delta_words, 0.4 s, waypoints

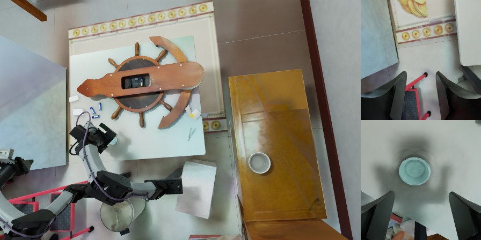R -564 994 1, -20 96 19, 66 -1 75, 83. L -940 845 -103, -10 76 64, 98 19 -7, 44. Camera 1059, -17 98 11, 99 17 0

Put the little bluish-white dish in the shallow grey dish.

R left 11 down 25 near 3 tipaway 0 open 1 L right 0 close 1
